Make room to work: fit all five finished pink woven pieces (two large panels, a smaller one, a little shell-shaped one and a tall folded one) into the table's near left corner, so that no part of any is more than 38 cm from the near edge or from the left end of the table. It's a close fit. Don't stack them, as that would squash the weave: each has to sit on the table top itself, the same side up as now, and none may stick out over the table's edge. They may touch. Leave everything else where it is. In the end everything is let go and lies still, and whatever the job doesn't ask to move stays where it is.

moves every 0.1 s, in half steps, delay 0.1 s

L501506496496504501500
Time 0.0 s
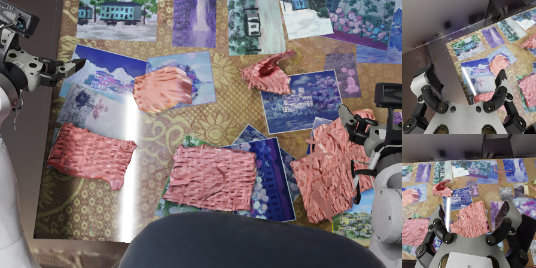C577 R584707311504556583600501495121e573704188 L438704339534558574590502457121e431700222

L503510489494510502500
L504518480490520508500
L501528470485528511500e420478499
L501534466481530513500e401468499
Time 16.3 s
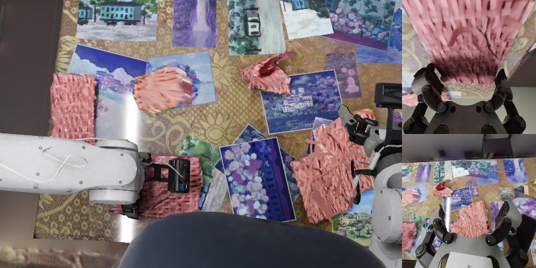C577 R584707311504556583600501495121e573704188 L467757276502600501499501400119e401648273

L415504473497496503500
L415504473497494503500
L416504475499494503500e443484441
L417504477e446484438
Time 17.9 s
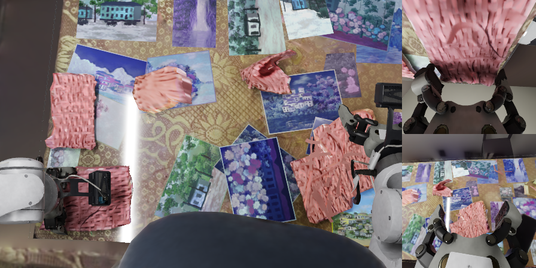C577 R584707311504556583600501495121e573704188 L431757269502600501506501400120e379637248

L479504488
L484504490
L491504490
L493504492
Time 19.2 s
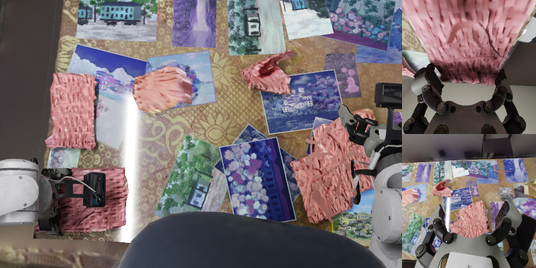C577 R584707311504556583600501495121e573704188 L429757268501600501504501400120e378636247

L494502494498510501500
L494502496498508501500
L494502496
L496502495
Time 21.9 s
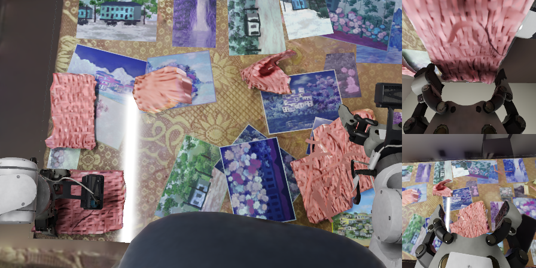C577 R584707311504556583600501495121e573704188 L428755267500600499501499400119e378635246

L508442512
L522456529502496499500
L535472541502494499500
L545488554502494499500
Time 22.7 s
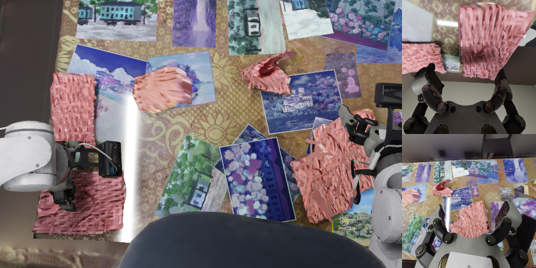C577 R584707311504556583600501495121e573704188 L439745281501600499510499400118e382636254

L548498562503492501493e534528546
L547498560501492502493e537530542
L550502555499492498500
L549502558500492500500
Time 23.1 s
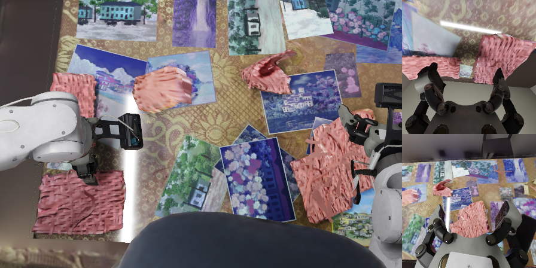C577 R584707311504556583600501495121e573704188 L449744294500600499515499401110e389640263

L546500556500492500500
L549498560502492499495
L545498561503492501495
L547498560500492500494
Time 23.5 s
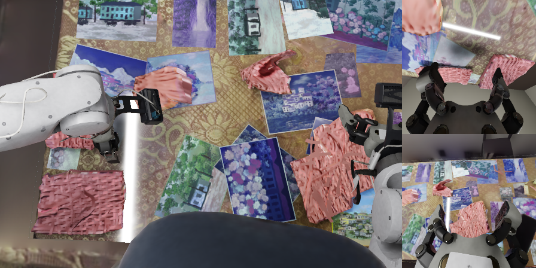C577 R584707311504556583600501495121e573704188 L458745305501600499521499402107e398644272

L547498560500492500500
L547498560500492500495e551524527
L549498560500492500500e554526524
L547502554500492500495
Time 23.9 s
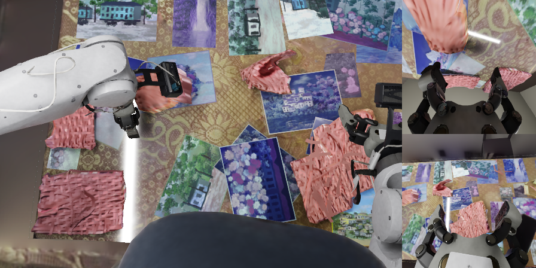C577 R584707311504556583600501495121e573704188 L468744317500600500527500404101e409647278

L543502547500492500500
L530500532
L522498529500496500500
L520498527
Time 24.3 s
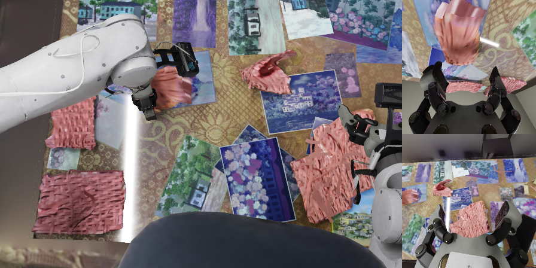C577 R584707311504556583600501495121e573704188 L475745325500600500532500405097e418650282

L520498523500498500500
L516500518
L513500515500498500500
L508498510
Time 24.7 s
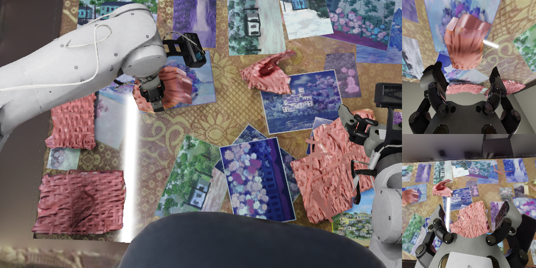C577 R584707311504556583600501495121e573704188 L479745330500600500533500406097e423650284

L507498508
L508498510500498500500
L510498511
L510498511
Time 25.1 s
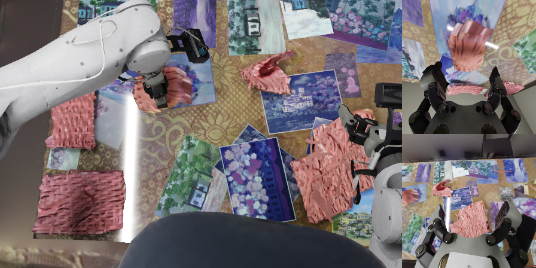C577 R584707311504556583600501495121e573704188 L480745332500600500535500406097e426651284

L507498508
L503498503
hold
hold
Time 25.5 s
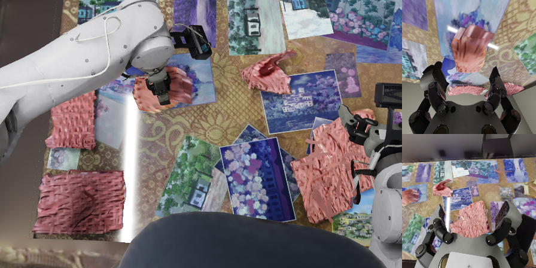C577 R584707311504556583600501495121e573704188 L481745333500600500535500406097e428651285

hold
L500508500
L500516500
L499532498
L497544497
L496548495498500501495
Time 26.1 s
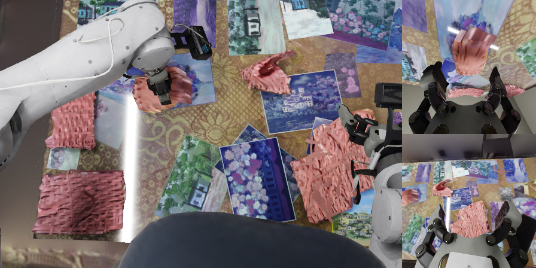C577 R584707311504556583600501495121e573704188 L482749334501600500535500406097e430653285

L497546497498500501495
L497536497499502503487
L499524496501502502489
L499514490500502500484
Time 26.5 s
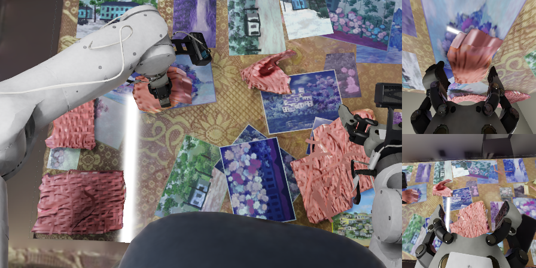C577 R584707311504556583600501495121e573704188 L482755334501600500535500406086e432656284

L496510482500502500489
L496506463500504500493
L498506448498506501500
L498506431498510501500
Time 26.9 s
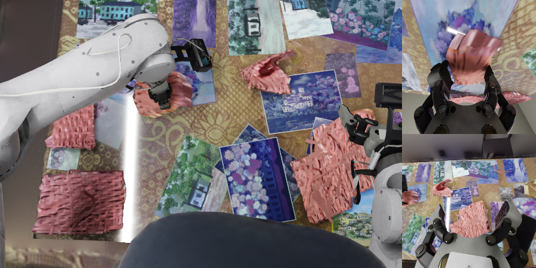C577 R584707311504556583600501495121e573704188 L482756330501600501533500406074e429656283

L500506422499512503500
L500508418498512501500e460514482
L502508417498512501500e461518479
L500506416498510501500
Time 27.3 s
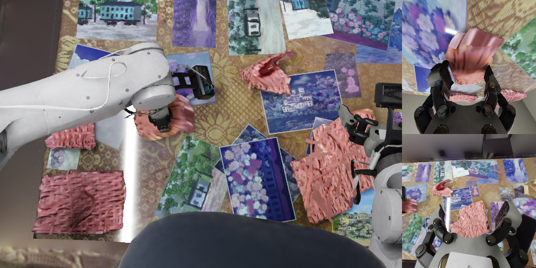C577 R584707311504556583600501495121e573704188 L482756316501600501526501403073e422656281

L501506415498512501500
L500506418498512501500
L500506416498510501500
L498506417498510501500
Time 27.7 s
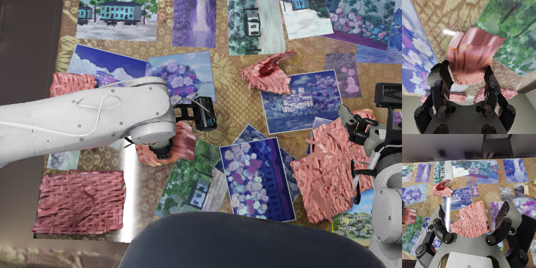C577 R584707311504556583600501495121e573704188 L484756301501600501519501402073e417658278

L496506417498510501500
L493506416498510501500
L493506420496510501500
L493506446496508501500
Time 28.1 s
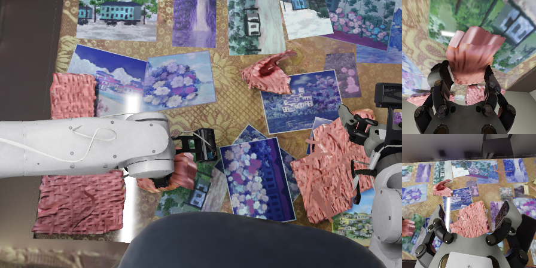C577 R584707311504556583600501495121e573704188 L484756286501600501513501401073e413659276

L492504456
L491504459501504502500
L491506454499506503500
L492504463
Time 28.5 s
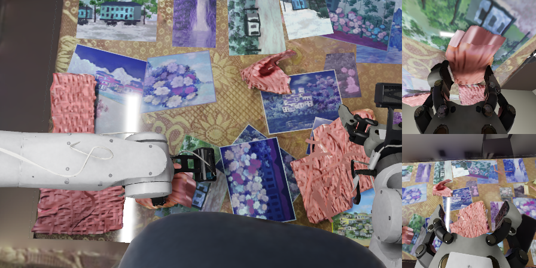C577 R584707311504556583600501495121e573704188 L483756278501600501509500400073e412659275

L492504475
L493504479498502501500
L494504481
L495504478500502500500
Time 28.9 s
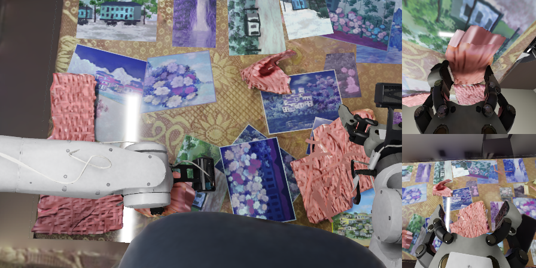C577 R584707311504556583600501495121e573704188 L483756274501600500508500400073e411660274

L495504478
L494504477498504501500
L493506479
L493504485
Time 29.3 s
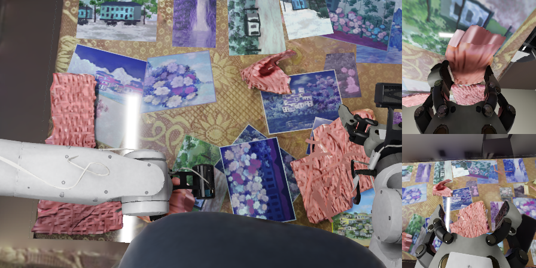C577 R584707311504556583600501495121e573704188 L482756272501600500506500400073e411660274

L494504489
L493504492
L494504494
L494504494
L496504495
L496504495
L496504495
L496504495
L494504487
L493504479
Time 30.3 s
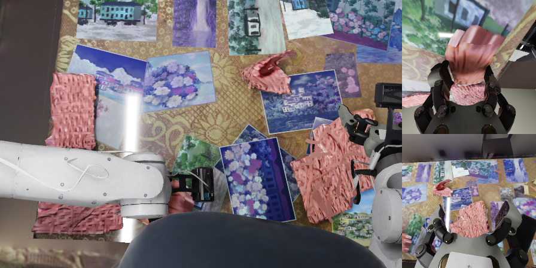C577 R584707311504556583600501495121e573704188 L482756270501600500506500400073e410660274

L491504473498504501500
L489504474
L491504478
L491504480
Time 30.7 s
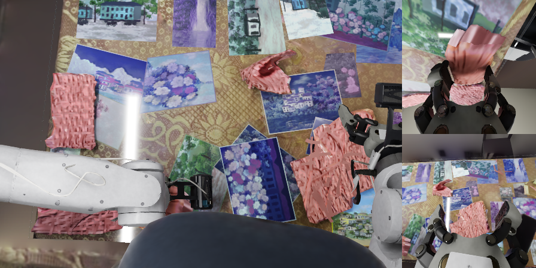C577 R584707311504556583600501495121e573704188 L481756267501600500504500400073e409660273

L492504482499502503500
L491504480
L494504481
L495504485e501494504
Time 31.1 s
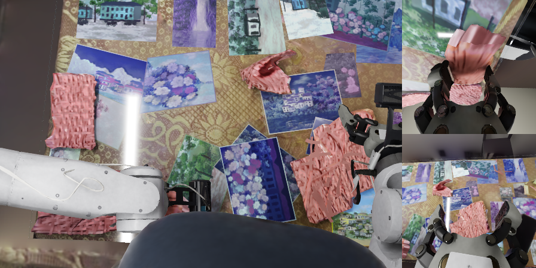C577 R584707311504556583600501495121e573704188 L480756264501600500503500400073e409660273

L495504491e502492506
L496502495
L496502495
L496502495
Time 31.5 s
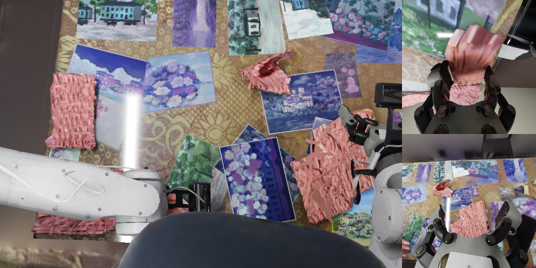C577 R584707311504556583600501495121e573704188 L480756263501600500503500400073e410660273

L496502495
L496504495
L497504497
R497504503497496499500 L497502497500502500513
R492506507494490500500 L497502499500502500513
R485512513489480499500 L500498500500500500516
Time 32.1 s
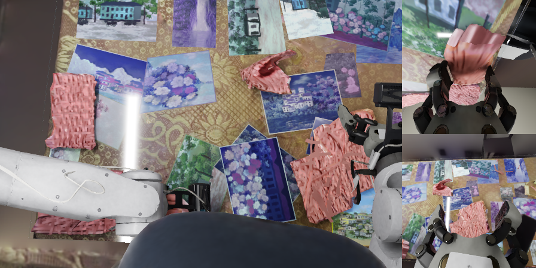C577 R583707312502558582600501497121e574704189 L480756263500600500503500400081e409660273

R483514518486474496500 L503490501500500500509
R484518520484472495500 L501470502500500500505
R480518523483468493500 L501452504
R480518523485468492500 L492442507
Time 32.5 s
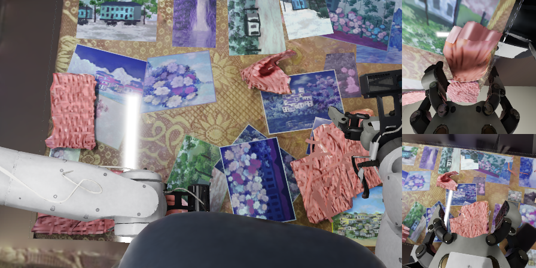C577 R579711314488566574599500517121e580703197 L480753263500600499502499400093e408658273

R481516525484468490500e559476552 L482442510
R478518524484468490500e564470553 L460452513
R485520524485468486500 L447462518e446448478
R482520523485468486495 L437468519e441446469
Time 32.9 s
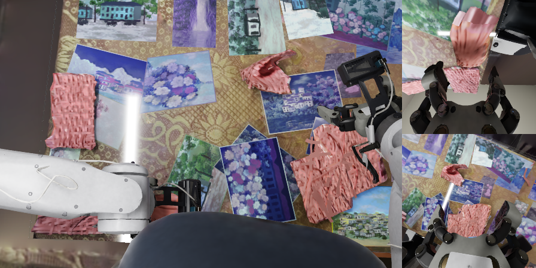C577 R573716319475575561592498540121e590699207 L474743264500600499502499400093e401651271

R480518523487468487495 L435470519
R478518524487468485495e549456558 L434470518
R478518524487468485500e551450559 L434470518
R489518523489466480500 L434470518
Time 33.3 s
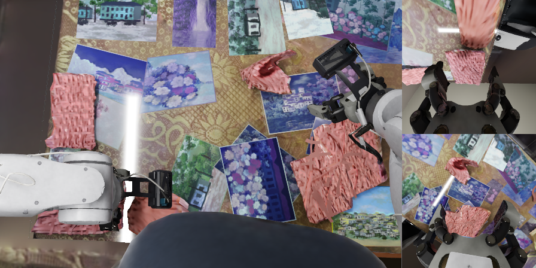C577 R567720323469583547579495561116e595693219 L461737268500600499502499400093e390642263

R487518523490466482500 L434472518
R478518524491468484500 L435472519
R475518525492468484500e511452559 L433470520
R472518524494466483500e513448557 L434470522
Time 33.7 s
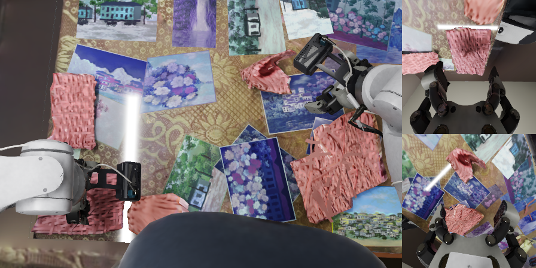C577 R564724327470589533562492578115e597686230 L447732270500600498502498400093e380634251

R486518521495466478500 L435470521
R482518523496468480500 L435470521
R474518523496466480500e482458554 L434470522
R472518524498466482495e484454554 L434470524
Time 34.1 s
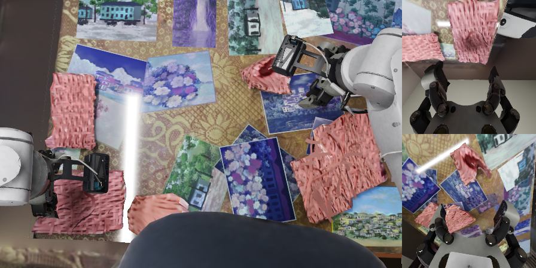C577 R559729330475594523539488591115e596678240 L434726273500600498501498400093e375629237

R480516523499466479495 L438472523
R488510515500480487500 L463482514
R480510515501480489500 L474488511
R481516519501470483500e495434544 L477488508
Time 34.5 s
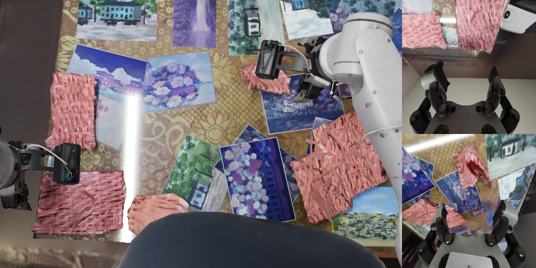C577 R555732334482597518519485597111e593671248 L424722276500600499502499400093e373626227

R478516522502466480500e493412555 L482492508
R496510525505470477500 L496496506
R500508519505480484500 L501498504
R494508513503482489500 L501498504
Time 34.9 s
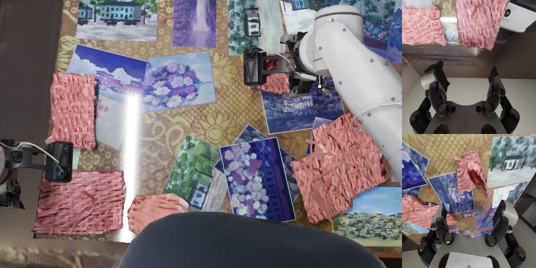C577 R551736337489598517497483598111e591659256 L421721277500600499503499400093e373626225

R493508511503484491500e480464521
R496504512503486489500
R496504512503486491500
R492504509503490495500
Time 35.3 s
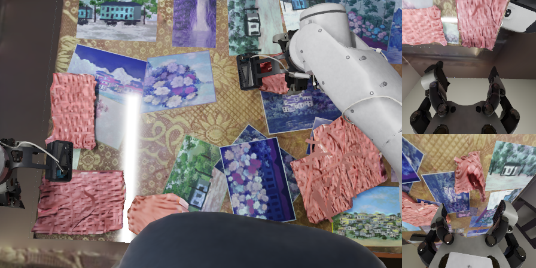C577 R549737339493598517485482597111e587654260 L421721277500600499503499400093e373626225

R496504506502490493500
R494504508502488493500e481474513
R496502506503492495500e485472511
R502498506
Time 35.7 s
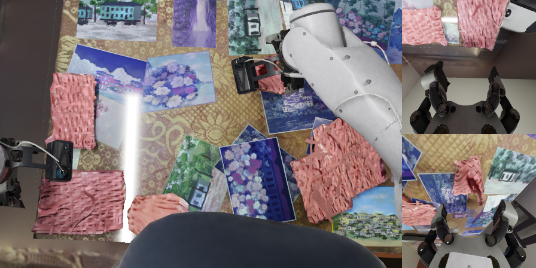C577 R548739340494598518478481596111e584651261 L421721277500600499503499400093e373626225

hold
hold
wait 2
R498510501
R498520501
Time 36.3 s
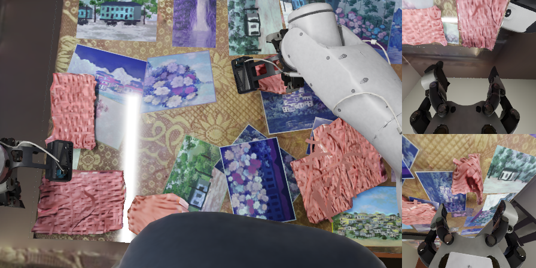C577 R548739341495598519477480595111e583650262 L421721277500600499503499400093e373626225

R499536498
R499542496e474506504
R499542496e473504507
R504522501
